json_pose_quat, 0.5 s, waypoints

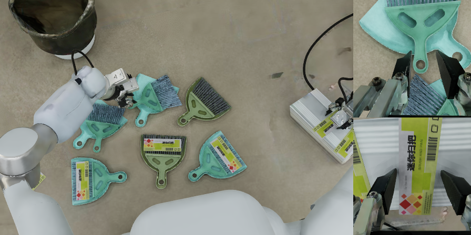R 308 -564 136, -4 14 -99, 90 44 3, 55. L 539 84 89, 7 -37 -93, -99 -17 -1, 28. Camera 88 22 1473, 25 -5 -97, -20 -98 0
{"right": {"position": [0.308, -0.564, 0.136], "rotation": [0.054, -0.525, -0.848, -0.049], "gripper": 0.055}, "left": {"position": [0.539, 0.084, 0.089], "rotation": [0.120, 0.749, -0.634, 0.150], "gripper": 0.028}}

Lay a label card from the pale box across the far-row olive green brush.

{"right": {"position": [0.307, -0.562, 0.135], "rotation": [0.053, -0.523, -0.850, -0.044], "gripper": 0.039}, "left": {"gripper": 0.029}}
